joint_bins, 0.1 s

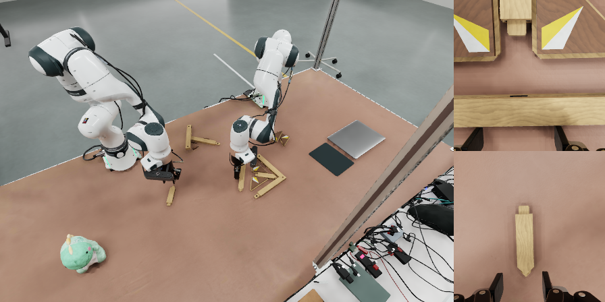R joints 48 -12 -25 -163 -11 152 69, 323 -373 101, 0 0 -100, -60 -80 0, 45. L joints -43 45 -13 -95 14 138 -113, 401 -20 8, 0 1 -100, 77 -64 0, 75. Camera 1061 -512 1104, -56 36 -75, 53 85 1

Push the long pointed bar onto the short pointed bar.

128 128 128 128 128 128 128 128 129 127 128 127 128 128 129 216
